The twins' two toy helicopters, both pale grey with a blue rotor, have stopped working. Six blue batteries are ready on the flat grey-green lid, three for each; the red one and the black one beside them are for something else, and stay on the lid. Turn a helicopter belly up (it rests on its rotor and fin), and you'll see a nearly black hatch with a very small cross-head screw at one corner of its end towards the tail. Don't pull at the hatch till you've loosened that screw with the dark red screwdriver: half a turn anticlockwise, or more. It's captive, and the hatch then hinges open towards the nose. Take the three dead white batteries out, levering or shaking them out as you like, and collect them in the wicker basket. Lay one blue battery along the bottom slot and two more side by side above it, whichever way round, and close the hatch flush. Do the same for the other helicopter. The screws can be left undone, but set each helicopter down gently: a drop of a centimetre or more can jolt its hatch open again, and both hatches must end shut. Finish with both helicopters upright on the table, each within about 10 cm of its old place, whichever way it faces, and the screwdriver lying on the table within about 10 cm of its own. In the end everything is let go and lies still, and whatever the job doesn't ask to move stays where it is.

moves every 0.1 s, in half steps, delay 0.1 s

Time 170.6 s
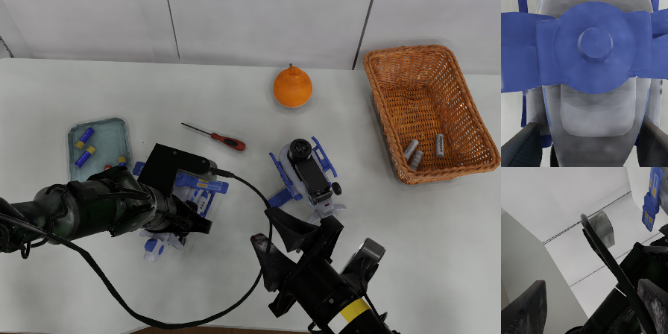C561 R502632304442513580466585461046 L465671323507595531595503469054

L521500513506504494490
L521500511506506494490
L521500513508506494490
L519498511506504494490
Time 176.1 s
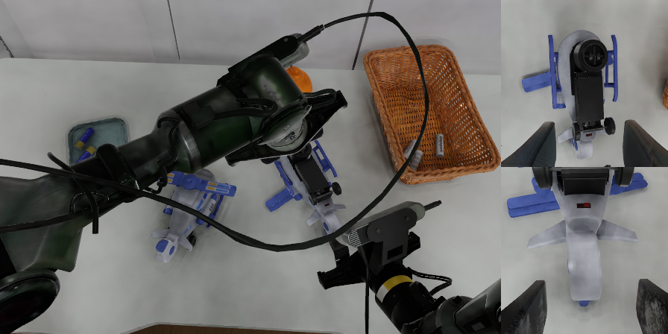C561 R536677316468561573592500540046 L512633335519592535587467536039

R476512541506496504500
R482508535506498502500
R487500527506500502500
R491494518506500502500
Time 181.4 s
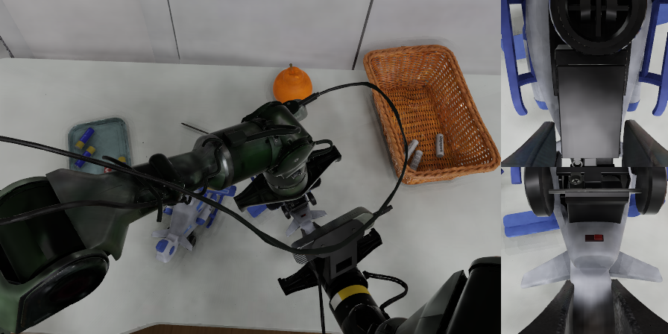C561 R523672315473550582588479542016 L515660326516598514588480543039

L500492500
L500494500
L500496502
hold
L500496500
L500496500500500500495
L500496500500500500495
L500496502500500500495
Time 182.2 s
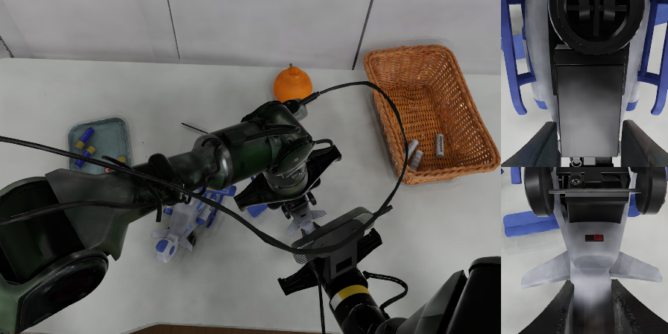C561 R523672315473550582588479542016 L515660326516598514588479543035

L500496502500500500495
L500496500500500500495
L500496500500500500495
L500496500500500502508
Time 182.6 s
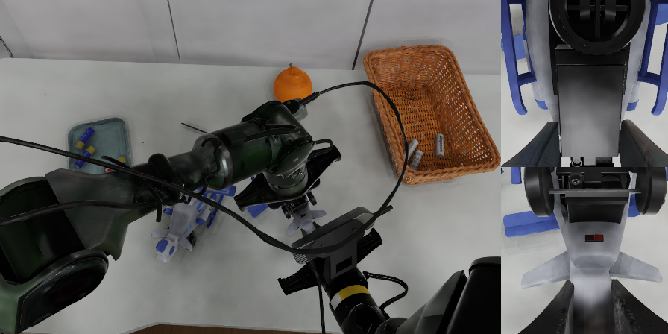C561 R523672315473550582588479542016 L515660326516598514588479543035

hold
hold
hold
R502504498
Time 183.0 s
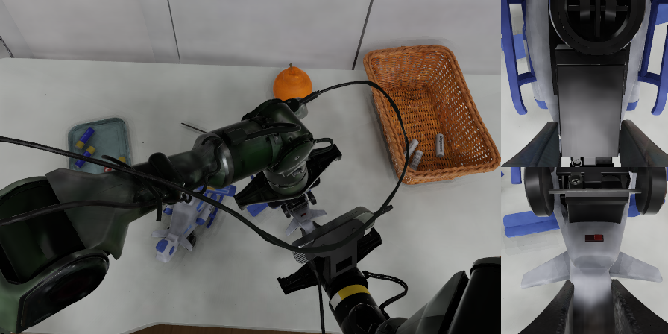C561 R523672315472550582589480542016 L515659326515598514588480543035

R502504498
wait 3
L500500500500500500514
hold
L500502500500500500496
L498502498498500500495
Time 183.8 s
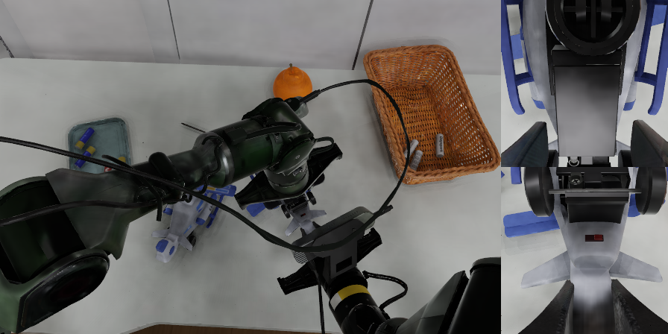C561 R523672315472550582589480542016 L515659327516598514588480543043

L498502498498500500495
hold
hold
hold
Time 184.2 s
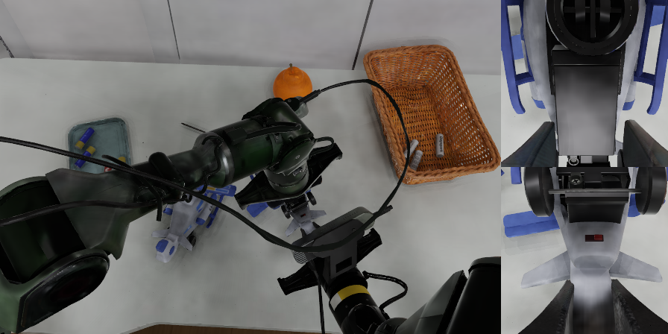C561 R523672315473550582589480542016 L515659327516598514588480543038

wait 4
L500496500
L498490500
L498490500
L500492500
L502494502
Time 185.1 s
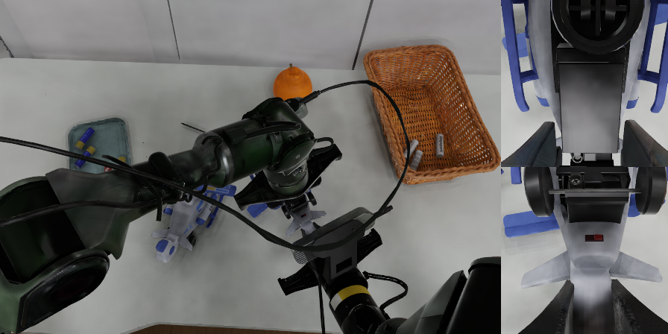C561 R523672315473550582589480542016 L514659326515598513588481544038

L504496504
L504498504
L504500504
L504500502
L504500502
L504500504502500498495
L502500504502500498495
L502500504502500498495
L504500502502500498495
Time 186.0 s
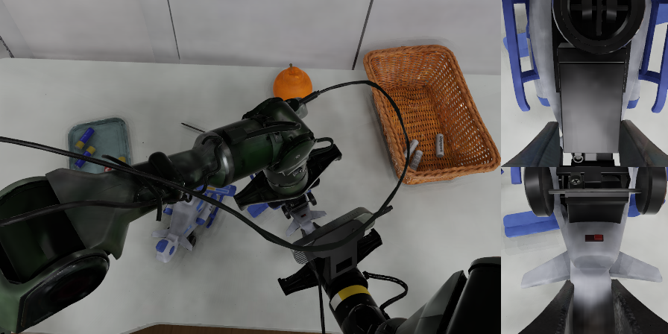C561 R523672315473550582589480542016 L514659326515598513588481544033

L504500502502500498495
L502500502502500500495
L500498502502500500495
L500498502500500500495
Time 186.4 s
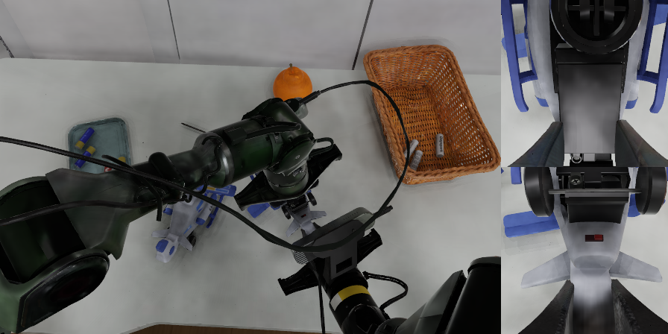C561 R523672315473550582588480542016 L515659326516598513588480543027

hold
hold
hold
hold
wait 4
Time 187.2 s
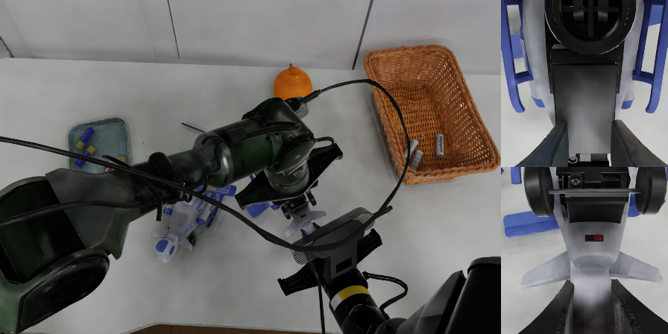C561 R523672315473550582588480542016 L515659326516598514588479543024

hold
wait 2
L500502500500500500513
L500502500500500500513
L500502500500500500508
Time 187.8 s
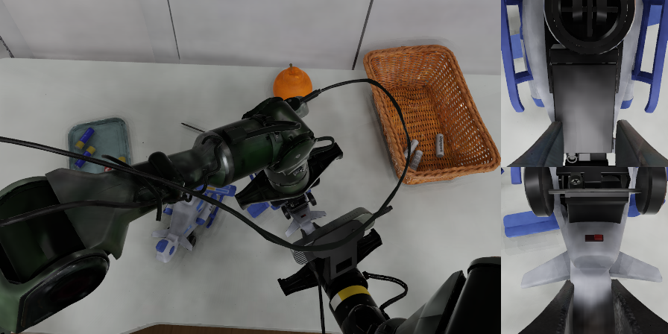C561 R523672315473550582588480542016 L515659326516598514588480543036

hold
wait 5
L498504498
L496508498
L496508498
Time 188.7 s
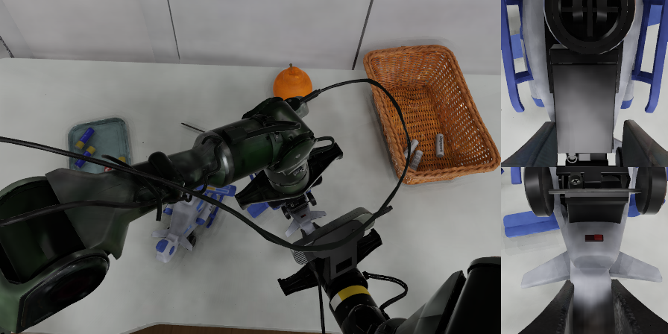C561 R523672315473550582588480542016 L515659326516598513588480543038

L498504498
L500500500502500498495
L502498502502500498495
L502498502502500498495
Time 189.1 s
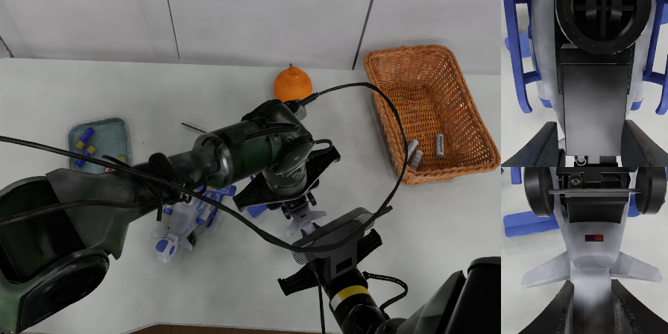C561 R523672315473550582588480542016 L514660326515598513588481544033

L502498502502500498495
L502498502502500498495
L500498500500500500495
L500500500500500500495
